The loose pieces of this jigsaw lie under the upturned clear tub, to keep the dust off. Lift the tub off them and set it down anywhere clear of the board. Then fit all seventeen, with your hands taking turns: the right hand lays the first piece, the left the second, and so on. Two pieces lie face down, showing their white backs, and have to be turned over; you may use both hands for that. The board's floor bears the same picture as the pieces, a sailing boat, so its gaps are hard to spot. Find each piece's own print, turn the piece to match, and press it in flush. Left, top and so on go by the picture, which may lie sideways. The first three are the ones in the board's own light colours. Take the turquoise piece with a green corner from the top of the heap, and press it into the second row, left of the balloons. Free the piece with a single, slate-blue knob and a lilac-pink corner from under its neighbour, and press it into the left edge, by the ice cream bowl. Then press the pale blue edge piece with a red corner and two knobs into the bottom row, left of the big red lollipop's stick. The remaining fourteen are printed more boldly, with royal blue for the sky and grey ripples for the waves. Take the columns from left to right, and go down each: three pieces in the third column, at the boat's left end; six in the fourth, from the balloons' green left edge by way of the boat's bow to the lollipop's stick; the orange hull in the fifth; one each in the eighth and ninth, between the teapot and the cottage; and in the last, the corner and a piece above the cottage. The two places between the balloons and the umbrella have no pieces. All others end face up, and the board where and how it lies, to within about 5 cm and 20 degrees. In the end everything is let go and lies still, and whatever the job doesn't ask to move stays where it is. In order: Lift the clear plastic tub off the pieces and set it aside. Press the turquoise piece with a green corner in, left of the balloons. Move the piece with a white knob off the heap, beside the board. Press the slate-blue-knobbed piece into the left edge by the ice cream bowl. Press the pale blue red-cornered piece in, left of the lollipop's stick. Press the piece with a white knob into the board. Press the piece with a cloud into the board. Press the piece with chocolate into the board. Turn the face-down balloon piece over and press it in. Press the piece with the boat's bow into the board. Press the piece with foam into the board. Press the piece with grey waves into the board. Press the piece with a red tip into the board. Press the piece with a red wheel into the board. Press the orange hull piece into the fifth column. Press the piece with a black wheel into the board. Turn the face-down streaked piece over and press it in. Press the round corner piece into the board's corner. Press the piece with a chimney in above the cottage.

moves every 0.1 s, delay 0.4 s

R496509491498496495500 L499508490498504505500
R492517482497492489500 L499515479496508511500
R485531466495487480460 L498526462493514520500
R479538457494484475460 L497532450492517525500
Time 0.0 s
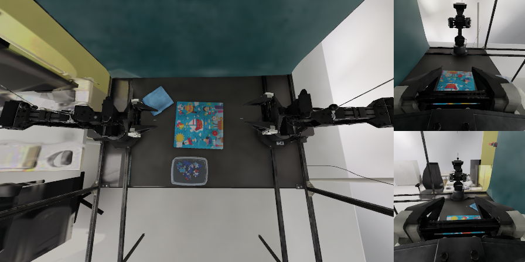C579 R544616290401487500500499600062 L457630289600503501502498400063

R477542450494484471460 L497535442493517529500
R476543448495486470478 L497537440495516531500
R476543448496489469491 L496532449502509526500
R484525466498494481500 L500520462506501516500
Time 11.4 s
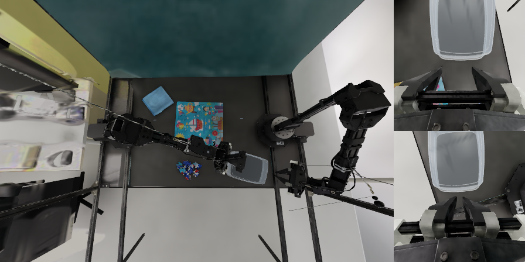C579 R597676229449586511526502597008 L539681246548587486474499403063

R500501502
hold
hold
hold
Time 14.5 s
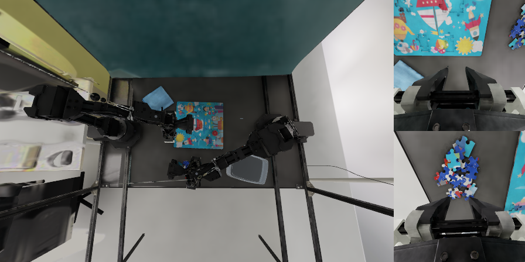C579 R490691231496600497514503599037 L466675285505600499497499400035

R491494497498500504500 L498505500
R491487497497500505500 L499502500
R492485497498500504500
R492485497498500504500
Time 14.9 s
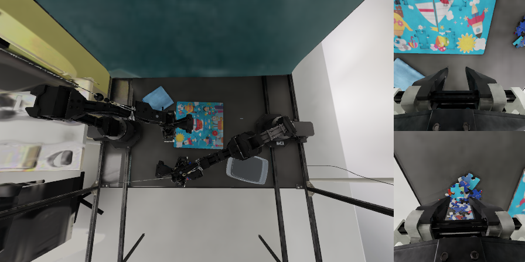C579 R478699232500600499508501600037 L465677286501600499498499400035

R493485497498500504500
R493485497498500504500
R494486498498500504500
R495487498498501503500
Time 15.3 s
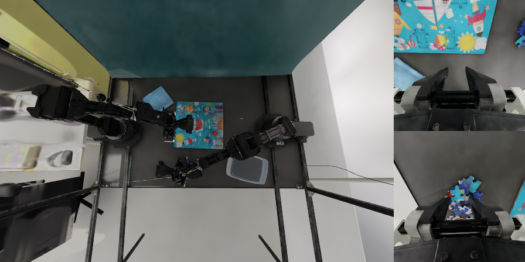C579 R478701231499600499508501600037 L464678286499600499499499400035

R497488498
R498489499
R498491500
R499494500
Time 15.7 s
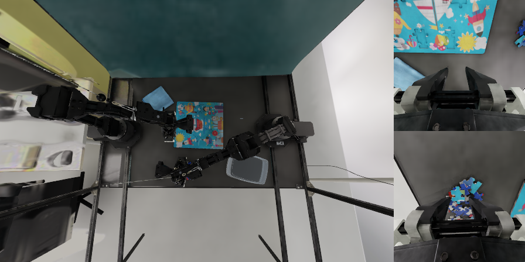C579 R477700231498600499508502600037 L464678286499600499499499400035

R499498500
hold
hold
hold
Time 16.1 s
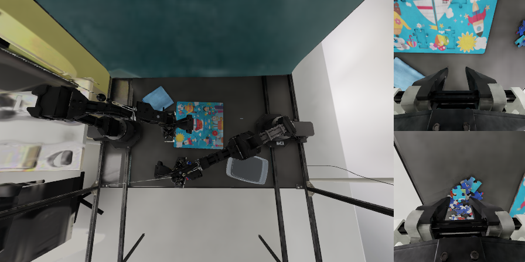C579 R476698231496600497508503600037 L464678286499600499499499400035

hold
hold
hold
hold
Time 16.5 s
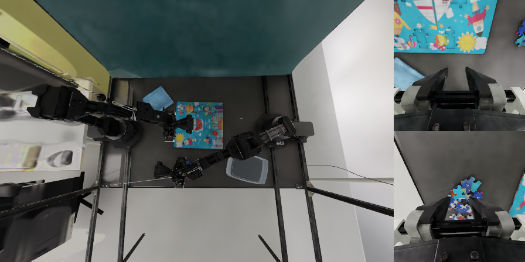C579 R476697231496600497508503600037 L464678286499600499499499400035

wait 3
R499504501
R497507501500500501500
R497511502
R499515502
R502516502
R503515502
R504513502
R504513502
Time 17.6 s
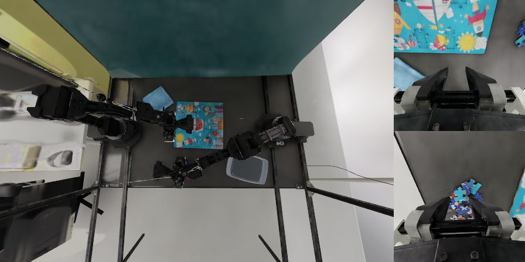C579 R474696230493600496508505600037 L464678286499600499499499400035

R504511502
R504511502
R503509502
R502506501
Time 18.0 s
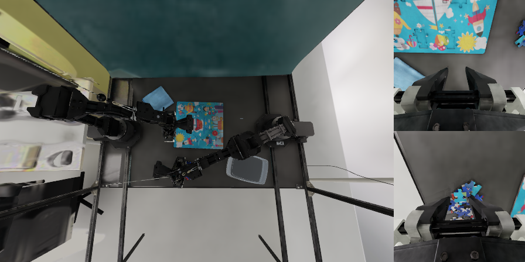C579 R474697230493600496508505600037 L464678286499600499499499400035

R501504501
hold
hold
hold
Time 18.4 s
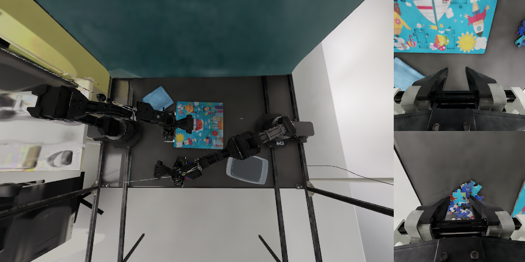C579 R475700231494600497508504600037 L464678286499600499499499400035

R500501500500500500482 L491501496500496499500
R500501500500500500482 L482502492500493500500
R500501500500500500489 L466502484500488500500
R501500499500500500494 L455503477500485500500
R502488499499500500494 L450505470500484500500
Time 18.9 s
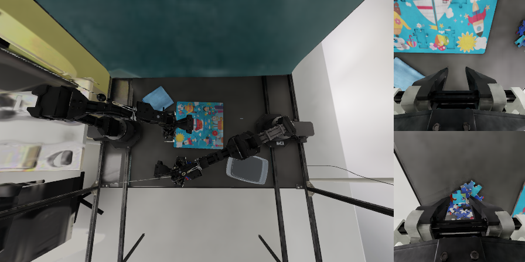C579 R475700231495600497508504600037 L464678286499600499499499400035

R502476500499500501494 L448507467500483500500
R520470512500499500504 L454508461500482500500
R535466524 L460509456500482500500
R545468533499498503500 L465510453500483501500
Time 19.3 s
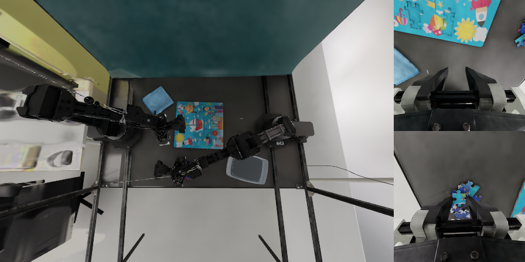C579 R475700231495600497509503600026 L453679281499600499518499402035

R552479539500498503500 L468510452501483501500
R556489542500499501500 L472509459501486501500
R558492542501499501500 L474509467501491501500
R557493543501499500500 L479508478501494502500
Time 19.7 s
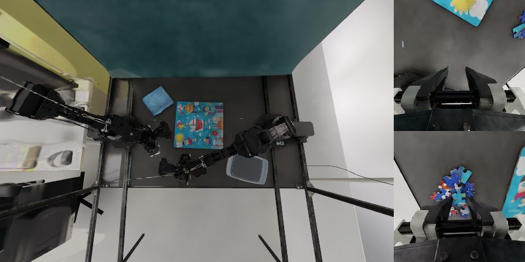C579 R484695236497600498507502600026 L439681267501600499544499410035

R555494544 L483508485501496502500
R549497550501499499500 L489506493
R542499556501499498500 L493505499
R506501553 L495505502
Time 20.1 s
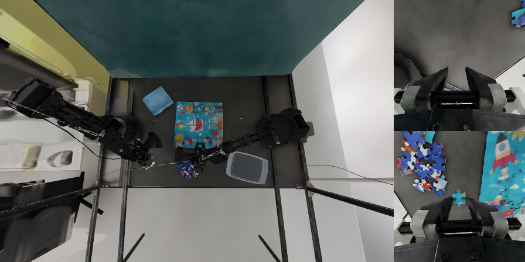C579 R504692251498600499505501600026 L430682252501600499560498420035

R472501547500501498500 L495505503
R446502533 L495505503
R434503522 L495505502
R431503515500500499500 L496504502
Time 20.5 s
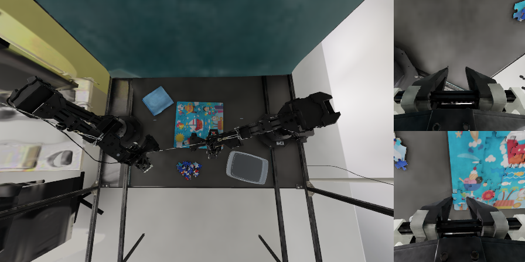C579 R519692269499600500503500600026 L428683249501600498562498422035

R431501512499499499500 L498502501
R443505516
R454509520
R469509518
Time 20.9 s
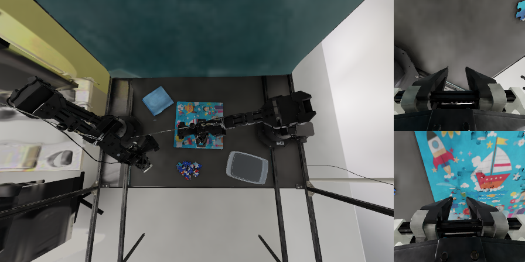C579 R502692281501600500504500600026 L427683249500600499562499422035

R478507515
R488502508
R493499503
R496497500
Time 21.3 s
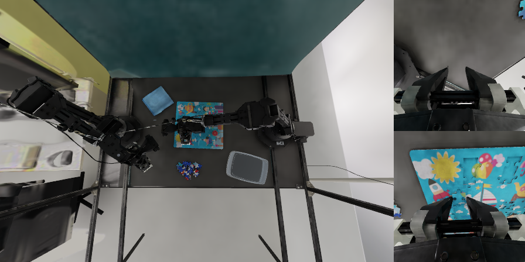C579 R484695285503600499503501600026 L427684249499600500562500421035

R496496499
R496496499
R496495499
R498497499
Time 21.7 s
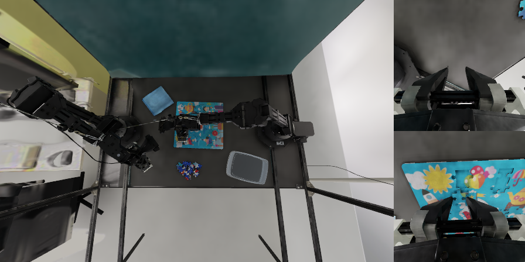C579 R480698289503600499504501600026 L427684249500600500562500421035

R499499499
hold
hold
R498503501501500502500
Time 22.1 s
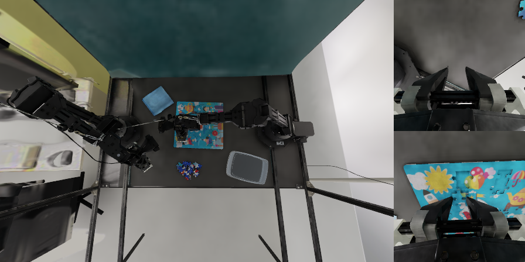C579 R479697289503600499503501600026 L427684249500600500562500421035

R496506504501501503500
R493508507
R493510508
R494507507
R498503506
R500500504
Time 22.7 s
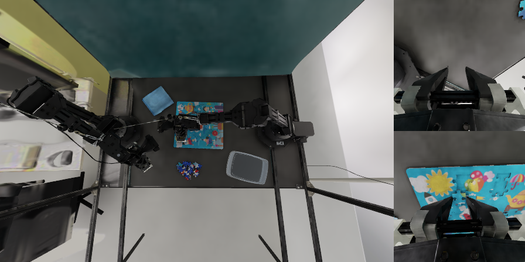C579 R477698289500600499503501600026 L427684249500600500562500421035

R499499502
R500500502
R500500502
R500500502
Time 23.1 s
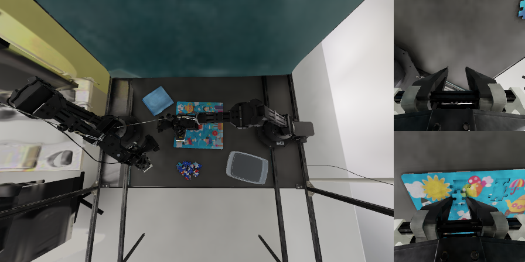C579 R476700290500600499504501600026 L427684249500600500562500421035

hold
hold
hold
hold
hold
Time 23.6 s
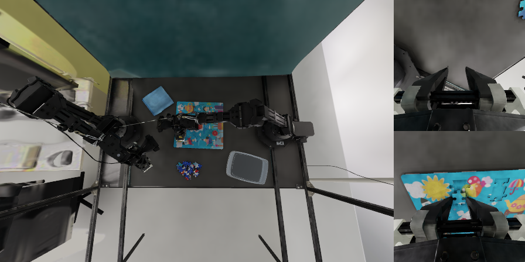C579 R476700291500600499504501600026 L427684249500600500562500421035

R505498497
R509496495
R508496496
R504494496
R499497499
R494499502
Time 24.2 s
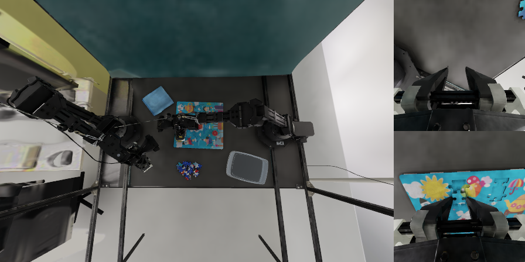C579 R476700291500600499504501600026 L427684249500600500562500421035

R495499502
R497501500
hold
hold
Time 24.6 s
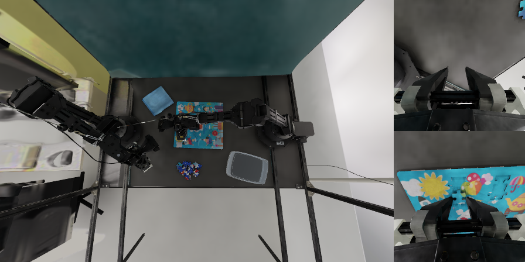C579 R477700291500600500504500600026 L427684249500600500562500421035

hold
hold
R504498498
R509496495
